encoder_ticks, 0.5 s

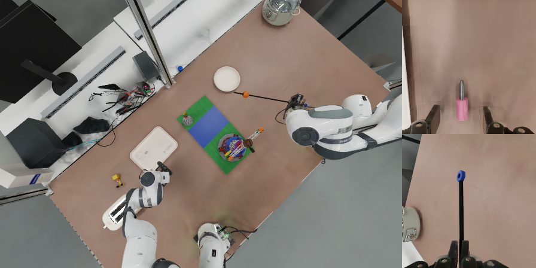R joints 46 -15 11 -117 -29 77 -149, 307 -289 414, 21 -62 -76, -39 66 -65, 6. L joints 38 25 -39 -133 44 145 46, 498 521 19, -1 12 -99, -99 -14 0, 48. Camera 409 205 1181, 10 -9 -99, -68 -74 0
2572,1876,2177,714,1721,2918,356,6,2475,2335,1605,537,2550,3699,2577,48

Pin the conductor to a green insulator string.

2572,1876,2177,714,1721,2918,356,0,2475,2335,1605,537,2550,3699,2577,7
